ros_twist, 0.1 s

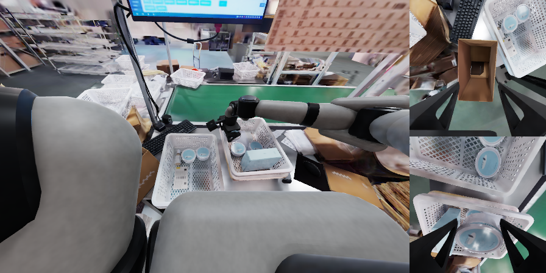R 481 -59 253, 6 1 -100, 95 30 6, 82. L 310 438 348, 30 -15 -94, -44 -90 1, 77. Base. Camera 64 62 677, 69 -1 -73, 0 -100 2

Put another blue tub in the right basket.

right_twist: {linear: {x: 0.149, y: -0.219, z: -0.003}, angular: {x: 0.04, y: -0.06, z: -0.59}}
right_gripper: {position: 0.077}
left_twist: {linear: {x: 0.000, y: 0.000, z: 0.000}, angular: {x: 0.00, y: 0.00, z: 0.00}}
left_gripper: {position: 0.078}
cmd_vel: {linear: {x: 0.000, y: 0.000}, angular: {z: 0.00}}
